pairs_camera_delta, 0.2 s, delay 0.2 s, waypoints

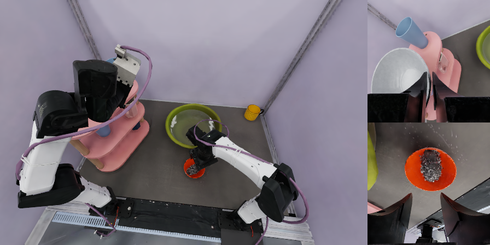R 61 200 737, 2 48 87, 41 79 -45, 51. L -214 -115 494, -2 -60 80, 84 43 34, 7. Camera 827, 2 -62 -79

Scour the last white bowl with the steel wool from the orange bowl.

R: position x=+0 y=+0 z=+1 rotation rx=-0.2 ry=-0.2 rz=+0.0 grip=+1 | L: position x=-30 y=-38 z=+16 rotation rx=-1.7 ry=+4.1 rz=+2.2 grip=-7
